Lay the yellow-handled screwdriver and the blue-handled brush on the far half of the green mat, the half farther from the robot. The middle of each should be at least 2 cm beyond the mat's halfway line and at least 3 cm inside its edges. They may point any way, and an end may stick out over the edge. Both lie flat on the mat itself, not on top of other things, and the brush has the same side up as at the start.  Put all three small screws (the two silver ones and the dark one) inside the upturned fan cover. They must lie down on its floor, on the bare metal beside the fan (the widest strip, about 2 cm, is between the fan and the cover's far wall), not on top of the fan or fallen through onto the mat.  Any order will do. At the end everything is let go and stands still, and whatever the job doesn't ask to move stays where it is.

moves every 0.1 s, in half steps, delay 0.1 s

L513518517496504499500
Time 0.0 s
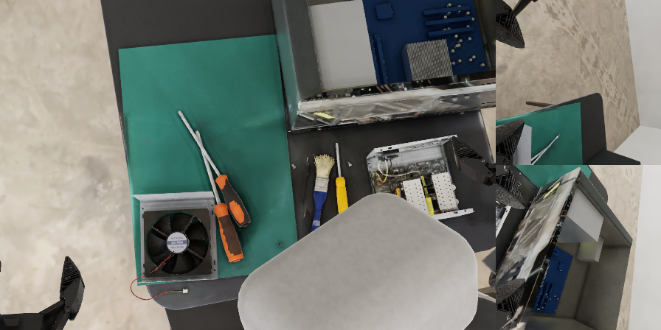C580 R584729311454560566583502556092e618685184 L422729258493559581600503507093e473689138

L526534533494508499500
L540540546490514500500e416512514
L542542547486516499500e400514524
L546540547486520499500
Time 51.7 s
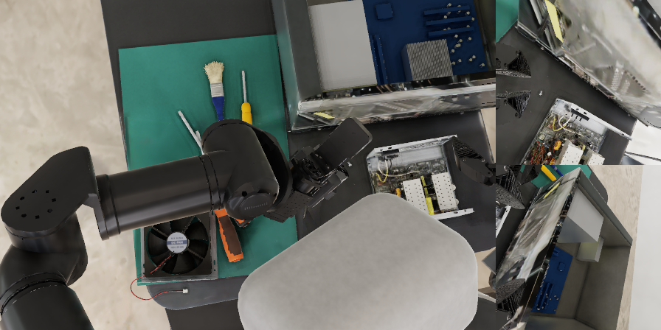C580 R584729311454560566583502556092e618685184 L540776300541585532563499423017e441687258

L515516497502506498500
L516518499500506498500
L517522497500506498500
L513516498e511516494
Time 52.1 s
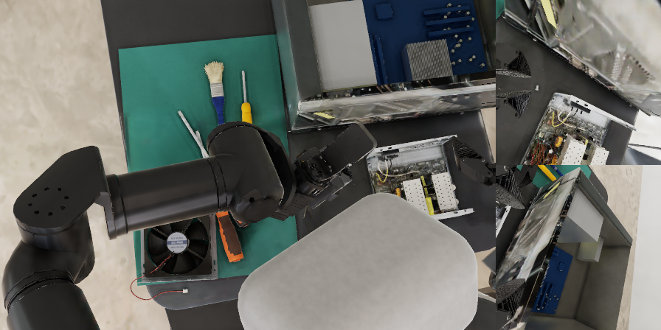C580 R584729311454560566583502556092e618685184 L542780300543584532559500419017e443688258

L511514496500504500500
L513510496
L512508500500504498500
L511510496
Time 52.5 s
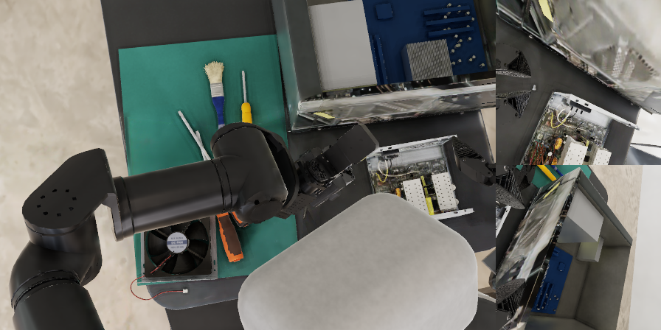C580 R584729311454560566583502556092e618685184 L544782300544584531557500418017e445689258

L509510498500504498500
L511508496
L507504497e503512493
L507500495e503512493
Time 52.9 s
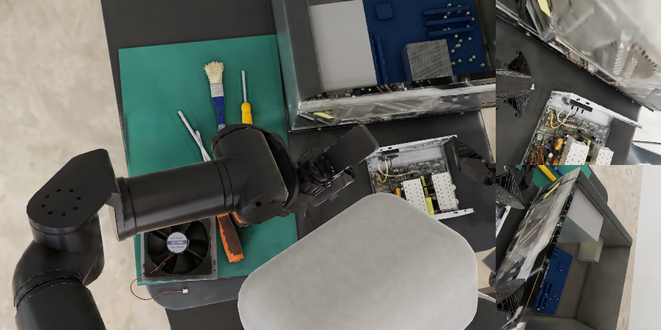C580 R584729311454560566583502556092e618685184 L544784300545584531556501417017e446690258

L505498495
L503498496
L503500496
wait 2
L504504499
L506508501
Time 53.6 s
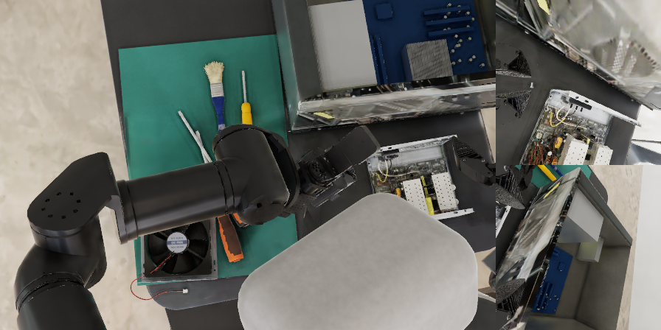C580 R584729311454560566583502556092e618685184 L545784300546584531556500417017e446691257

L506510503
L506508503
L506508501
L508510501
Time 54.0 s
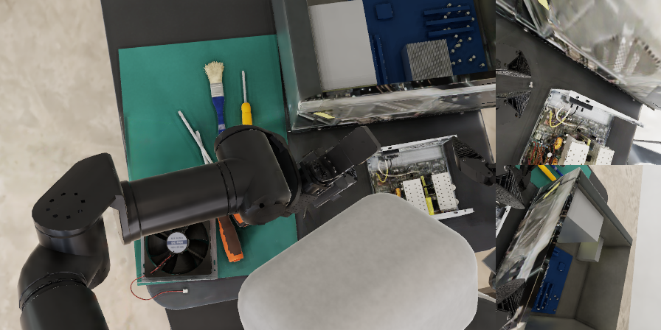C580 R584729311454560566583502556092e618685184 L546786300546584530556500417017e447692257

L508510501
L507508503e510516492
L507508503e510516490
L508508501
